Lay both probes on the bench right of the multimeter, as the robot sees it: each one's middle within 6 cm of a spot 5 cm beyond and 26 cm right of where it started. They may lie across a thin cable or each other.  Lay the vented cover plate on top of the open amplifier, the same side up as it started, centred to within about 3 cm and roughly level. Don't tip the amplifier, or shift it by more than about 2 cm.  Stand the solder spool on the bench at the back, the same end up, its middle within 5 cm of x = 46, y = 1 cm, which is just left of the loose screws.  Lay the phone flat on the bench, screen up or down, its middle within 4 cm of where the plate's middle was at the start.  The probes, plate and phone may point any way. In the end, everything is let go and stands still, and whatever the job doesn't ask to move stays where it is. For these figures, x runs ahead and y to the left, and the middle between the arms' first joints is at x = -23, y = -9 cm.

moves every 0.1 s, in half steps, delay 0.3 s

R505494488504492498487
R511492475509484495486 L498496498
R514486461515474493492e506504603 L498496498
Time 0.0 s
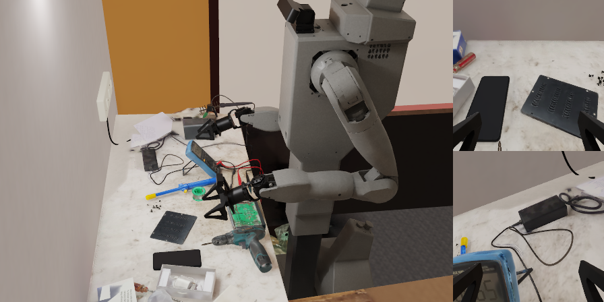C534 R467792706408537492504530595089e624779697 L477791584408537491490499600089e635780606

R518484458519468492500e502504625
R521488452523462490500e493502632
R523488448525458490500e482502625
R518490443525458490500e469502613
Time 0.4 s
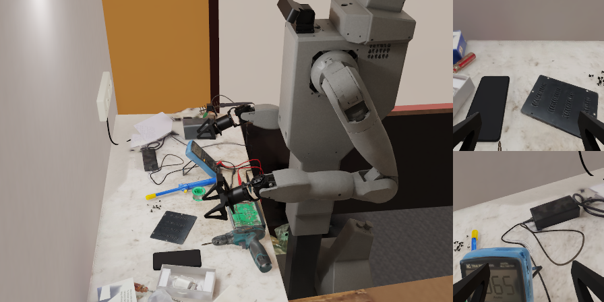C534 R467789700410539483494526596075e624780704 L477791584408537491490499600089e635780606

R514494443523460490500e458502604
R505496446521464494500
R501496452520466496500
R503502452521466494500
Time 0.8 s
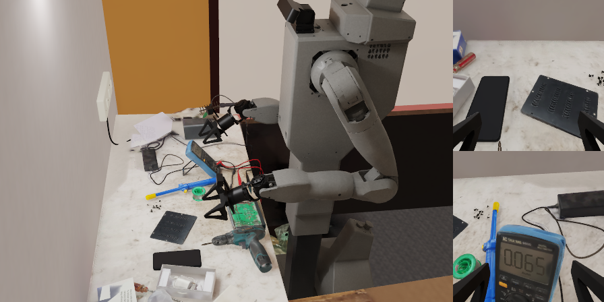C534 R472788690419549468471514595075e621780724 L477791584408537491490499600089e635780606

R501502452521466494500
R499502454521468494500
R496504455521468494500
R496508459521468494500e370468618
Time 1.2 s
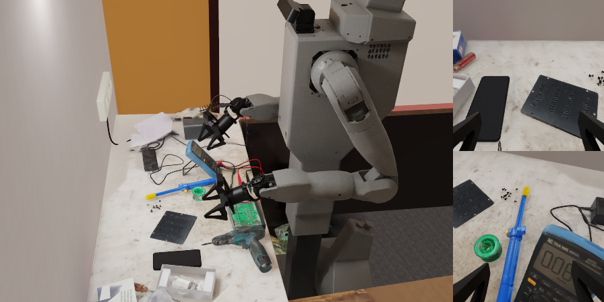C534 R474787676433559454445503583075e607781742 L477791584408537491490499600089e635780606

R494510463521468494500e328432658
R494520463525462492500e299410665
R494530459531456491500e270392654
R488538461535450489500e256380633
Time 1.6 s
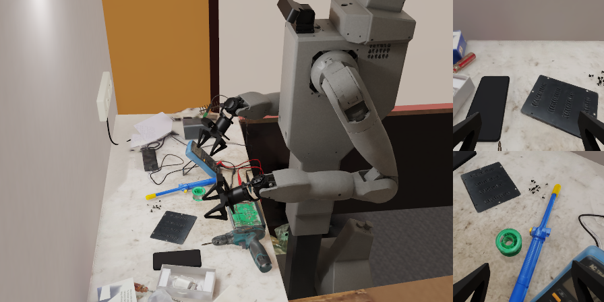C534 R475788665445565447430499571075e590778755 L477791584408537491490499600089e635780606

R485546464539446488500e244370613
R483560466544442486500e238362593
R479574470548436487500e232356572
R472588475552430485500e227352553
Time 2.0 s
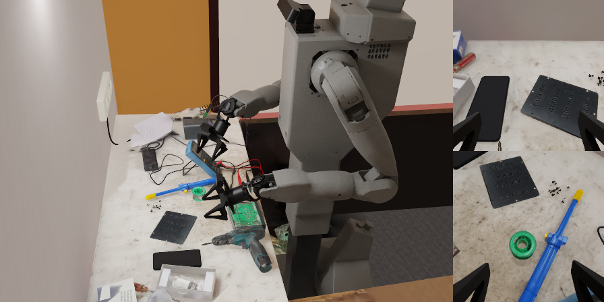C534 R476789658454569443421497561075e574773766 L477791584408537491490499600089e635780606

R468600479554426483500e223346535
R464612482558420482500e219342514
R457620488560418482500e221340499
R454614499558426486500e243346495
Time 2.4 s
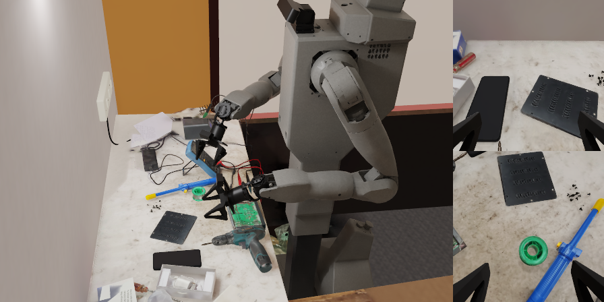C534 R477792651464573442412495548075e557767770 L477791584408537491490499600089e635780606

R449614507558426486500e250346483
R446614515557428488500e261348474
R442610520557432488500e276352468
R441602526555436489500e291358463
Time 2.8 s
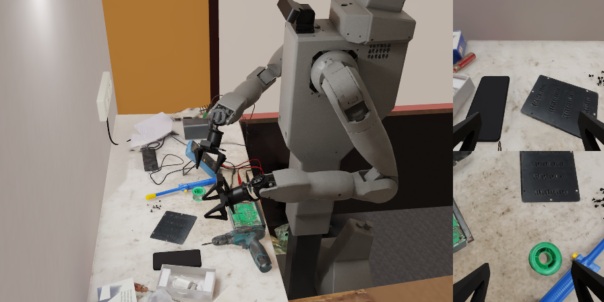C534 R478797645477579443406496532075e543762770 L477791584408537491490499600089e635780606

R441590530549444491500e312368465
R441582532547448493500e331376463
R443572531543454494500e347386461
R443562529539458496500e363396458
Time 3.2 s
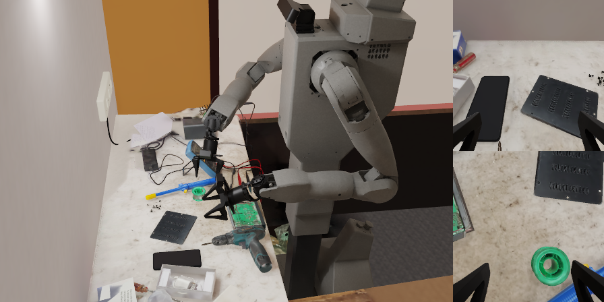C534 R478805642490585448401497515075e528754769 L477791584408537491490499600089e635780606

R445552525532462497500e380408458
R449542523528470499500e399422462
R454528520522478500500e425438470
R460512514514486501500e450458479
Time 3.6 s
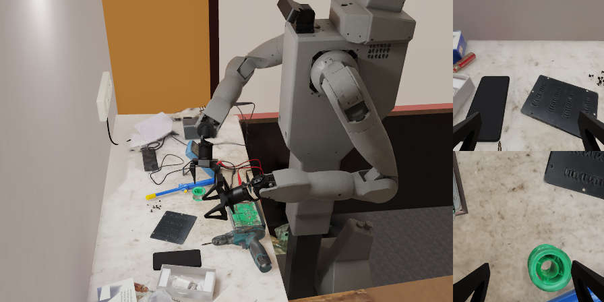C534 R476813643500590457400500500075e516746765 L477791584408537491490499600089e635780606

R470498503506494505500e473478487
R482494498
R494500499
R502504500
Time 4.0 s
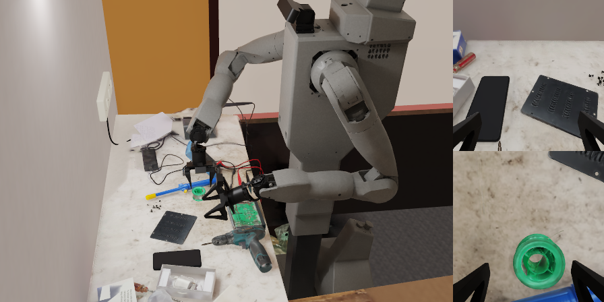C534 R470816645504594466400500490075e507739762 L477791584408537491490499600089e635780606

hold
hold
hold
R502522498
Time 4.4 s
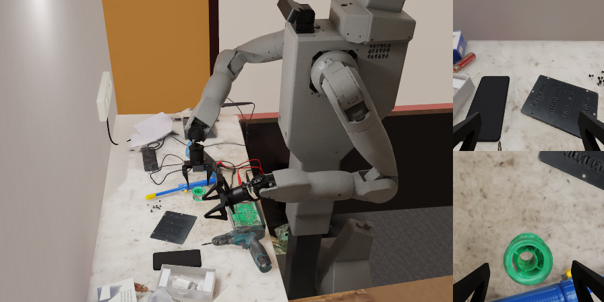C534 R469815645503594466400500490075e506738762 L477791584408537491490499600089e635780606

R504540498
R506552501
R508552501
R502534500
R498516500
R498504498500500500467
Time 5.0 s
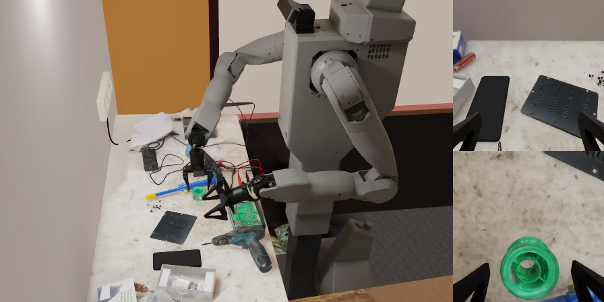C534 R470823645503594466401500490075e507740760 L477791584408537491490499600089e635780606

R496500500500500500467
R496500500500500500481
R496498500500500500488
R496498500500500500488
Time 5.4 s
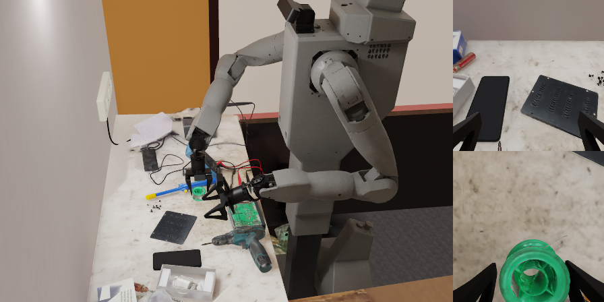C534 R471826645503594466401500490055e507742760 L477791584408537491490499600089e635780606

R498500500500502500488
R494480497
R490460495
R483448492
R479436486
R481454490
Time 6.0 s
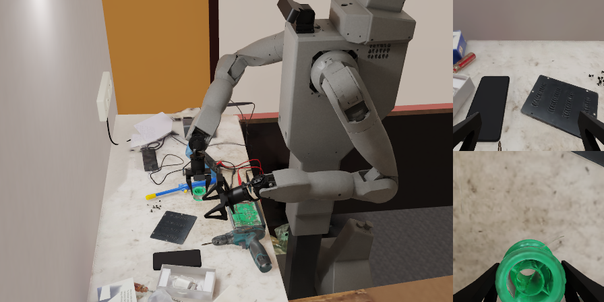C534 R471825645504594467400501490055e507742759 L477791584408537491490499600089e635780606

R492478497
R502494500
R504496500
R502494500
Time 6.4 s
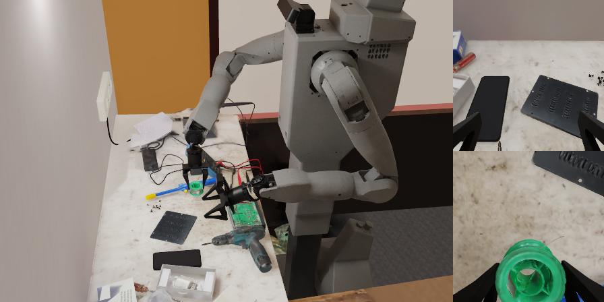C534 R467817643503594466400499490055e505739759 L477791584408537491490499600089e635780606

R502494500
R502496500
hold
hold
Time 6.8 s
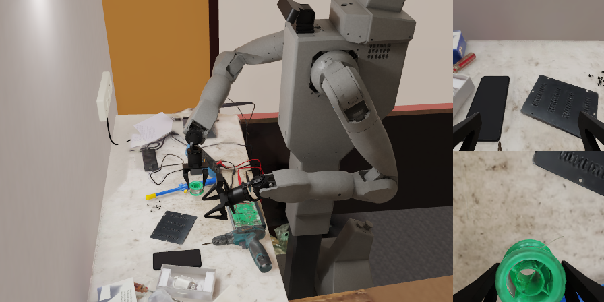C534 R468817643503594466400500490055e505739759 L477791584408537491490499600089e635780606

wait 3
R485500490500508500490 L494504499500504496460
R468500481500518500490 L488508499501506490460
R449504467500528502490 L478512496503510486468
R444508456500532502490 L471512491504512484488
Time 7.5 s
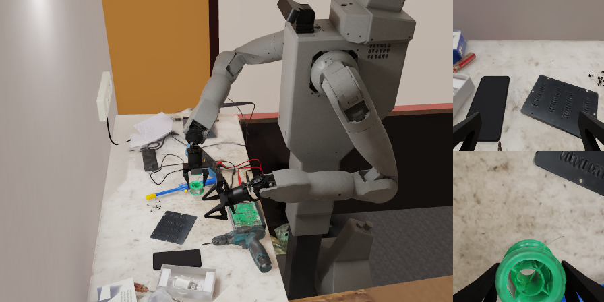C534 R468816643504594466400501492055e505740758 L477792585408537492491499600074e634781605

R451512451500534498490e483518444 L467514489502514482500
R455514451500534496490e457480446 L465512488502516480500
R469502469500518500490 L477504492501510488500
R441480466499520506490 L475504489501508490500
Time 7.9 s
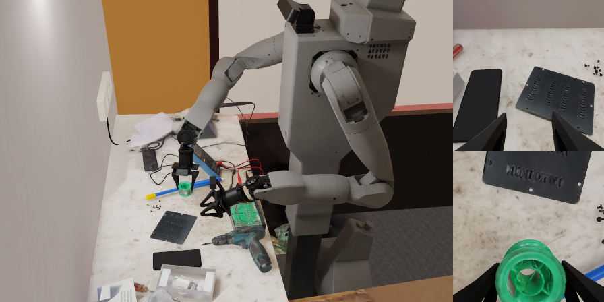C534 R455816637494594466401500517055e503743752 L473796584413549500499497600042e628783599

R428484459499530506490e461474450 L477518494504512482500
R448494473502520504490 L480512494501508488500e467504450
R458492462498518504490 L473502487499508490500e462502442
R450496455498528502490e483502446 L474512495502514482500
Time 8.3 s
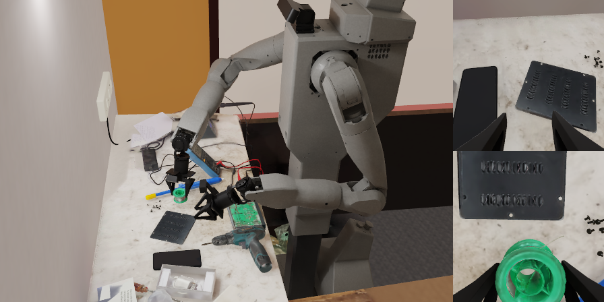C534 R447818632489594469407501536055e498741744 L469799583420559509506493600042e620785591

R461504470500520502490e478488458 L480508496501510488500
R467502465500518500490 L473500487501508492500
R446492456498530500490 L476514498504512482500
R451496471502522504490 L480514496501510486500e465466370
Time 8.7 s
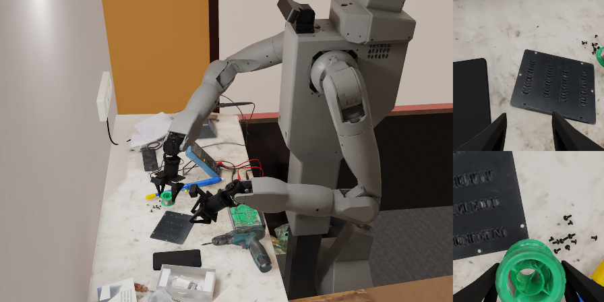C534 R439819626483594471413500549055e495741735 L464801582426566514512492599042e612785580

R473508463500520500490e483492450 L476512482498512484500e448444330
R464510456498528498490e482490436 L472518477498516478500e430426316
R455500471502520504490 L474514475498512482500e437432345
R449484463497522506490 L470518477498514478500e419418341
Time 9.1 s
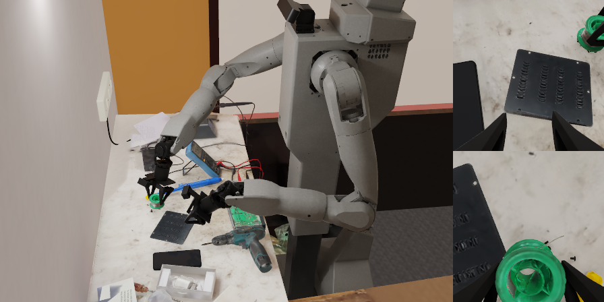C534 R432818620480594473423502564055e493742726 L462803584431569522518487598042e605782566

R454496461498530502490e488492435 L467520473501516474500e403404342
R455526469502524502490e489488431 L461520468501518472500e390396350
R473538469502510500490 L456518461499518472500e383392364
R482530476 L456512457499516474500e391398387
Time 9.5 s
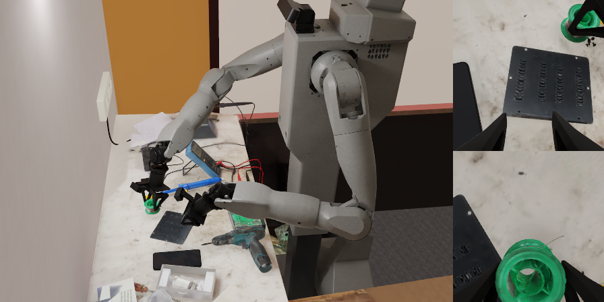C534 R423818616475594477435501576055e492741718 L459805584439575527523484596042e598775549

R489526485 L458508458498512478500e401408408
R498520496500500502521e497494490 L468502463497508486500e430430435
R500508500500500502521e494492497 L477496468497504492500e456454459
R496498502502500502516 L483490472
